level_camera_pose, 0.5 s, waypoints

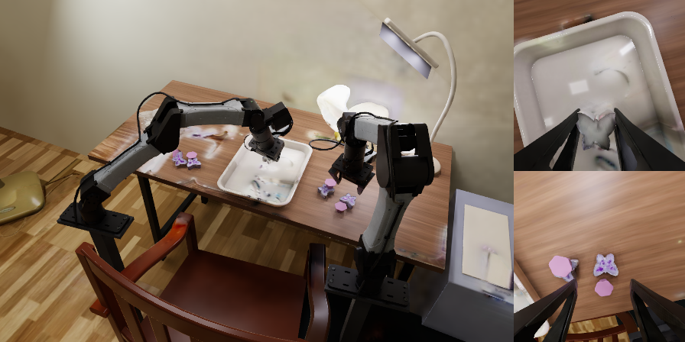R 295 795 843, 12 98 14, 78 0 -63, 70. L 62 818 1011, 25 89 38, 81 2 -58, 46. Camera 872, 1 66 75, 100 -2 0
R574699461512598514578500437070 L515705503525589538581502442046

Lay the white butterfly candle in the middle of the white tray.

L516704503526588539581502442036
